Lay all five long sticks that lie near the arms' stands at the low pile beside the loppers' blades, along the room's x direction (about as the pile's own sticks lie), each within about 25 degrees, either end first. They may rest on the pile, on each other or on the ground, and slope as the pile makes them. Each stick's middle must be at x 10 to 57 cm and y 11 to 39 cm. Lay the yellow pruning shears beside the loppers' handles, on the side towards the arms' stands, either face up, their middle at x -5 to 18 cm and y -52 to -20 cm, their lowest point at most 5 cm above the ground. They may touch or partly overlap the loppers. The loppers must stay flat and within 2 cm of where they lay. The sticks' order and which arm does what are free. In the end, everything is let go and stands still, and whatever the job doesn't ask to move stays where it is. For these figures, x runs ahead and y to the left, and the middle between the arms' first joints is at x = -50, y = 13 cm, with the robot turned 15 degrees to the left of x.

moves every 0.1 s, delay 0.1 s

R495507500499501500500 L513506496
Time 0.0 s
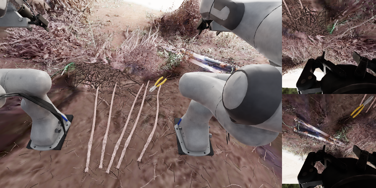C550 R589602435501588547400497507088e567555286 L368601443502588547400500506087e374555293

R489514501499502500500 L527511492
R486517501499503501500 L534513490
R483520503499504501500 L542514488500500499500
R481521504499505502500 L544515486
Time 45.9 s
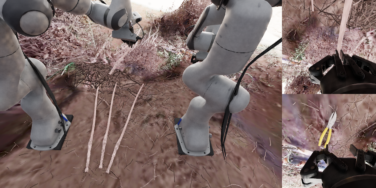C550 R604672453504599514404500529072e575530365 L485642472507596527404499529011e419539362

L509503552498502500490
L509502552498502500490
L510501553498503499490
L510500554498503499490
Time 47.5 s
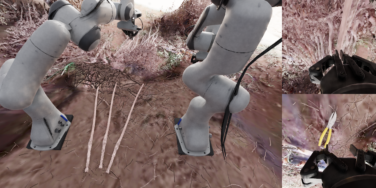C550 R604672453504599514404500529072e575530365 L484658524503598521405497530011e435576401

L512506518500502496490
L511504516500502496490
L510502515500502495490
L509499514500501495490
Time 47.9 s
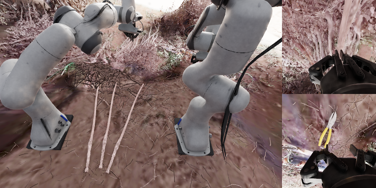C550 R604672453504599514404500529072e575530365 L484664528502598521405496531011e435583406

L508498513500501495490
L508497512500501495490
L508497511500501495490
L508496510500500495490
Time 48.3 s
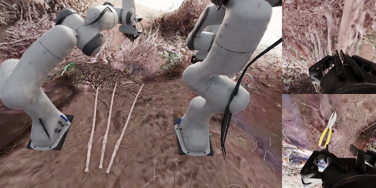C550 R604672453504599514404500529072e575530365 L485667530502598521405496532011e434586408

L507494509500500495490
L507491508500500495490
L507489507500500495490
L507488506500500495490
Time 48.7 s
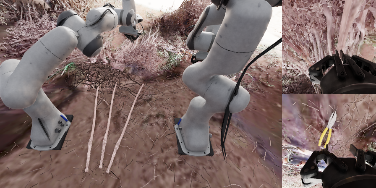C550 R604672453504599514404500529072e575530365 L485669531502598521405495532011e434588409

L507488506500500495490
L507488506500500495490
L505490505500500495490
L503493503499500497490
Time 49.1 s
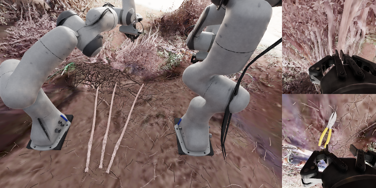C550 R604672453504599514404500529072e575530365 L486668532504598521405497532011e434589410

L502496500
L501498499
L501499498
L501500498
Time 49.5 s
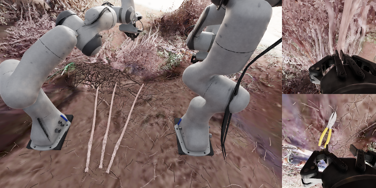C550 R604672453504599514404500529072e575530365 L486666533507598521405500532011e432589411

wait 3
L499503499
L499506499
L499507499
L499510500
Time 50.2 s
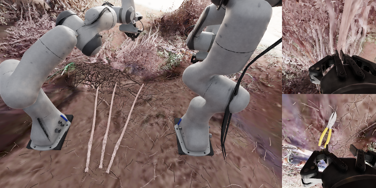C550 R604672453504599514404500529072e575530365 L487667533507598520405500532011e432589411

L498512500
L498513501
L498514502
L498514502
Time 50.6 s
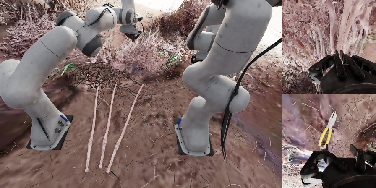C550 R604672453504599514404500529072e575530365 L487668532507598520405500532011e433589411

L498512503
L498513504
L498515504
L498516504
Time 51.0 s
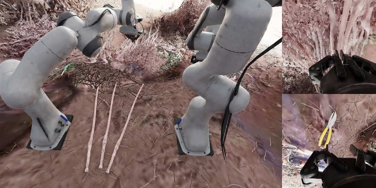C550 R604672453504599514404500529072e575530365 L487670532507598519405500532011e433590411

L498518504
L500500500500500500490
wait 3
R485499497 L500500500500500500517
R470499494 L500500500500500500517
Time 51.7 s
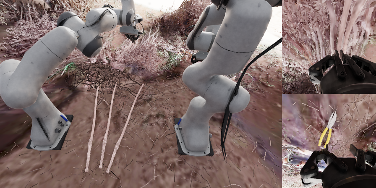C550 R604673453504599514404500529072e575530365 L487670532507598519405500532011e433590411

R463498493 L500500500500500500517
R457497491501501499493 L495488498500500500508
R455496489501502499493 L491476496
R456496488501502499495 L488466494
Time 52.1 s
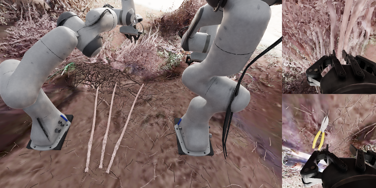C550 R595673452503599513404499528071e572529363 L487670532507598519405501532028e433590411

R456496488 L477461490
R455496488 L469461486
R457497488 L464464483
R456497488501502499492 L460469480499501501500
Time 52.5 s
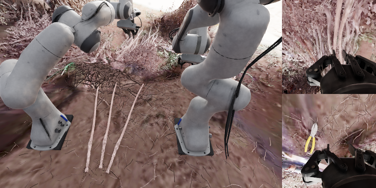C550 R579672448504599514404500528065e564529357 L483658532508598520405501532028e432582408

R456497488501502499492 L457472478499502500500
R457497488500501500495 L456475478499503500500
R456498487 L454476479500504498516
R456498487 L453477479501505497516
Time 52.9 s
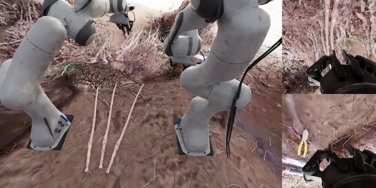C550 R565672445504599513404500528058e559529352 L473648528509598518406503534029e430570403

R457499487 L454479480501505497514
R457499485501502499493 L454480478501506496519
R457500483502502499493 L454481478501506496514
R458500482502501499494 L455483478502507495511
